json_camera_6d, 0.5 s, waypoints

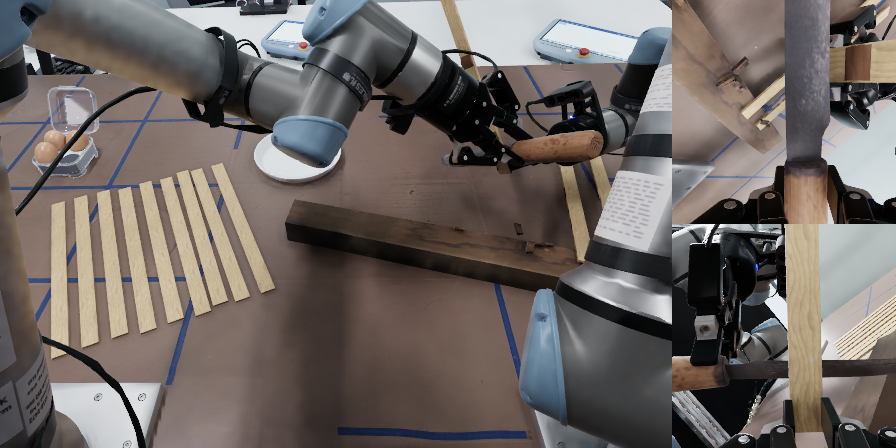R 270 -96 715, -89 30 -33, -36 -6 93, 23. L 246 -102 620, 82 41 39, 40 -91 11, 29. Camera 601, -3 -70 -71
{"right": {"position": [0.270, -0.096, 0.715], "rotation": [-0.258, -0.953, -0.158, -0.364, -0.056, 0.930], "gripper": 0.023}, "left": {"position": [0.246, -0.102, 0.620], "rotation": [-0.397, -0.065, 0.915, 0.405, -0.908, 0.111], "gripper": 0.029}}

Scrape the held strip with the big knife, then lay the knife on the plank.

{"right": {"position": [0.270, -0.096, 0.715], "rotation": [-0.258, -0.953, -0.157, -0.364, -0.055, 0.930], "gripper": 0.000}, "left": {"position": [0.255, -0.106, 0.622], "rotation": [-0.397, -0.064, 0.916, 0.401, -0.909, 0.110], "gripper": 0.000}}
